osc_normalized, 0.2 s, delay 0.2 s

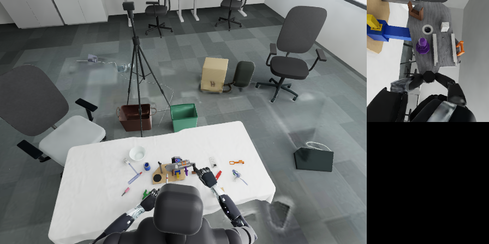R 393 -121 170, 81 58 -3, -4 11 99, 18, tips 17 21 127, 21 70 146, 6 38 86, -11 34 83, -29 33 81. L 270 52 149, 71 -67 -21, -7 -36 93, 11, tips -34 17 128, -32 63 143, -11 34 84, 6 36 82, 22 39 80. Camera -67 -34 1186, 63 -3 -78, -5 -100 0

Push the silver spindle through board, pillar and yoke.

[0.000, 0.000, 0.000, 0.000, 0.000, 0.000, 1.00, 0.000, 0.000, 0.000, 0.000, 0.000, 0.000, 0.000, 0.000, 0.000, 0.000, 0.000, 0.000, 0.000, 0.000, 0.000, 0.062, -0.123, 0.009, -0.156, 0.043, 0.059, 1.00, 0.000, 0.000, 0.000, 0.000, 0.000, 0.000, 0.000, 0.000, 0.000, 0.000, 0.000, 0.000, 0.000, 0.000, 0.000]
